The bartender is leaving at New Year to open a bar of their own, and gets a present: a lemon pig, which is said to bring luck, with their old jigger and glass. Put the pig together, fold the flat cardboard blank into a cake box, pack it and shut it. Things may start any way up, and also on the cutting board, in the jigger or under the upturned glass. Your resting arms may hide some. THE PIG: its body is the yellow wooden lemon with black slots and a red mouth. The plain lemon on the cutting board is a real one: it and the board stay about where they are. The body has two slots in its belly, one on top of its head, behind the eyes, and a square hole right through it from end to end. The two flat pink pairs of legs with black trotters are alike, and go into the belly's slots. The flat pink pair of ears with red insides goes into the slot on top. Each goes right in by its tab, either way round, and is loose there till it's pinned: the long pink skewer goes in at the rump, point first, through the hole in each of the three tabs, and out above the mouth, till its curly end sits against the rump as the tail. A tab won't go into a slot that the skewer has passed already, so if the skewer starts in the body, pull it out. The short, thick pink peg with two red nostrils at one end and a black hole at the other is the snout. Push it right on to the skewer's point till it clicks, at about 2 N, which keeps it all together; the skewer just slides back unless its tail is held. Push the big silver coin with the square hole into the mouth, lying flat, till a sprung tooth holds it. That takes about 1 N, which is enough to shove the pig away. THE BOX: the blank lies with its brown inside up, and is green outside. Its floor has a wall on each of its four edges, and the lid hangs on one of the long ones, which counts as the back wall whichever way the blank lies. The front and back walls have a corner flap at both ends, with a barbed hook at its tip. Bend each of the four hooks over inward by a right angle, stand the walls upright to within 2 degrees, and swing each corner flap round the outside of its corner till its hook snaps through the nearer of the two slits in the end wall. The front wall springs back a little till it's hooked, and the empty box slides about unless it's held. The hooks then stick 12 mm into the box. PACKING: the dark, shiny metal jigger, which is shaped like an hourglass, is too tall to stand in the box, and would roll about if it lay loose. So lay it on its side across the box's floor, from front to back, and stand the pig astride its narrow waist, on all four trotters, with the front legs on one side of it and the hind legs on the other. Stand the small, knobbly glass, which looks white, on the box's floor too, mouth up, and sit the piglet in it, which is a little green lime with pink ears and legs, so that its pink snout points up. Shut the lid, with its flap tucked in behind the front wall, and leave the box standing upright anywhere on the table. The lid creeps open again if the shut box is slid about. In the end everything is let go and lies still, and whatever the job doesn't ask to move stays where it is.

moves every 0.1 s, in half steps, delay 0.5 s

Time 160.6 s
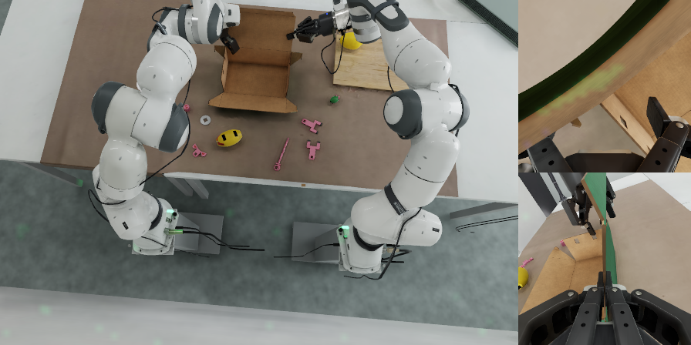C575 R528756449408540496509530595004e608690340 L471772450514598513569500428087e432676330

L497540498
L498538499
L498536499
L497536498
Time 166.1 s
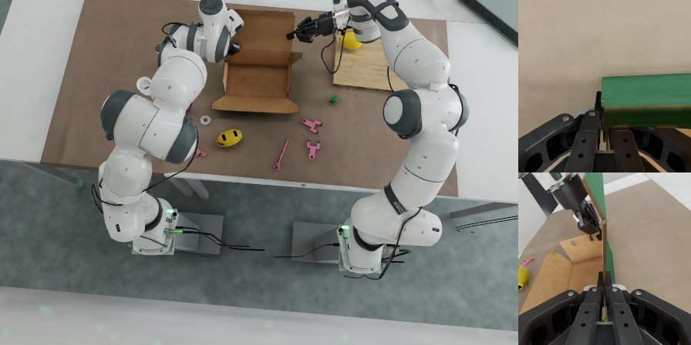C575 R528756449408539495508530595004e608690340 L470780444502598520599500490007e438675323

L499504502
L499504502
L499504502
L499504502
L499504502
L499504502
L499504502
L499504502
L499504502
L499504502
L499504502
R500500500500500500521 L499504502
R500500500500500500521 L499504502
R500500500500500500521 L499504502
R496494495500498500508 L499502504
R492490494 L499502504
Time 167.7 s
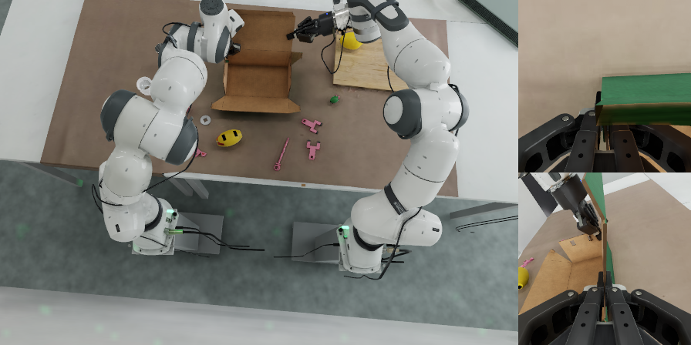C575 R528756449408539495508531595004e608690340 L470780444502598520599500490007e438675323

R492488494 L499502504
R493488495 L499502504
R496490495 L499502504
R499490497 L499502504
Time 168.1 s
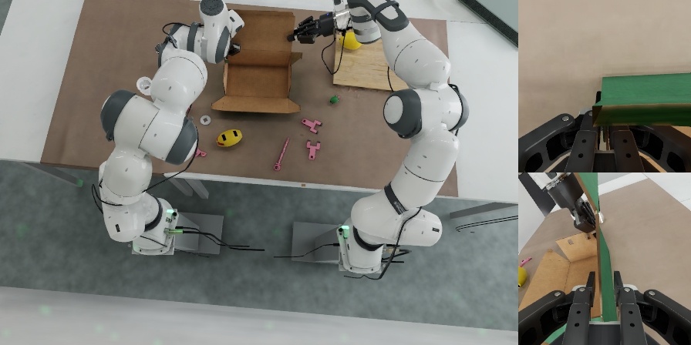C575 R529758450408540496510531595025e608690340 L469780444502598520600500490007e438675323

R499492497 L499502504
R501494498 L499502504
R528486498 L499502504
R556476499 L499502504
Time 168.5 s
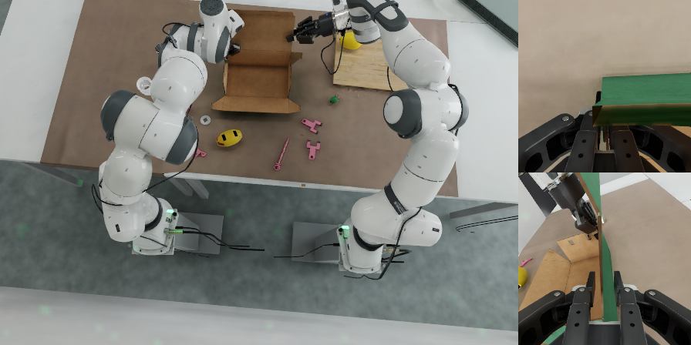C575 R528757449408540496509531595025e608690340 L469780444502598520600500490007e438675323

R564476502 L499502504
R550488501495510487508 L499502504
R526506498492518473508 L499502504
R501520491490526462515 L499502504
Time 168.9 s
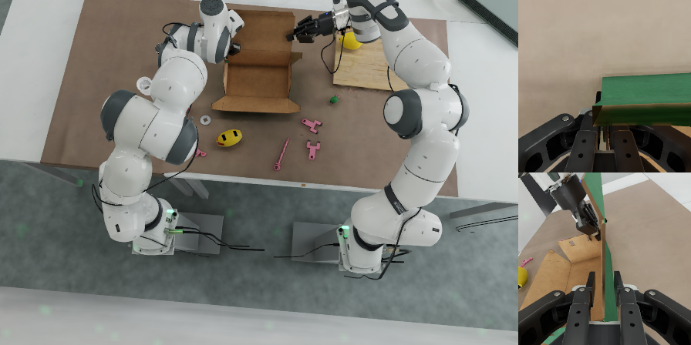C575 R528756449408540496509530595025e608690340 L469780444502598520600500490007e438675323

R489528485490530454508 L499502504
R489532478491532450515 L499502504
R497532476491532450508 L499502504
R504532476491534450515 L499502504
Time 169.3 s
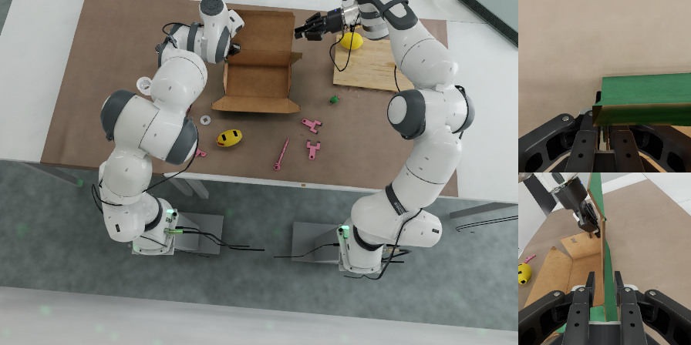C575 R536753450409542496511531595029e609688338 L469780444502598520600500490007e438675323

R507532478492534451508 L499502504
R509534480491534453515 L499502504
R506534480491534453508 L499502504
R505532482493534454515 L499502504
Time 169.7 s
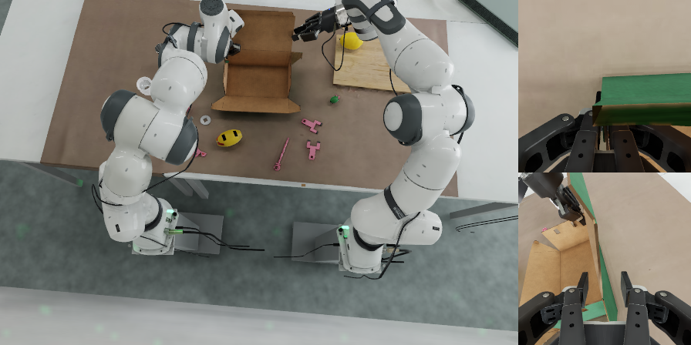C575 R534756449420560505529531590045e604682333 L469780444502598520600500490007e438675323

R506530485493532454508 L499502504
R505522489496524471507 L499502504
R505520489496522473508 L499502504
R510520492496522473508 L499502504
